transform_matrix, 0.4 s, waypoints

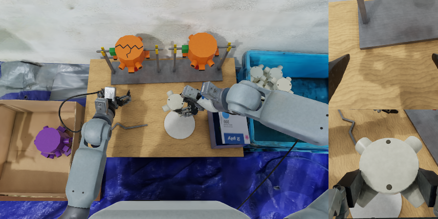R 421 -36 325, 20 63 -75, 95 -31 -1, 62. L 532 224 205, 79 -9 -60, -11 -99 0, 101. Camera 143 1 1184, 28 1 -96, 0 -100 -2
right matrix: 0.239 0.951 0.199 0.421 0.714 -0.311 0.627 -0.036 0.658 -0.008 -0.753 0.325; gripper: 0.062
left matrix: 0.601 -0.113 0.791 0.532 -0.071 -0.994 -0.088 0.224 0.796 -0.003 -0.605 0.205; gripper: 0.101

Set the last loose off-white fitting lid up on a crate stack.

right matrix: 0.490 0.760 0.427 0.386 0.568 -0.650 0.505 -0.187 0.661 -0.005 -0.750 0.372; gripper: 0.021
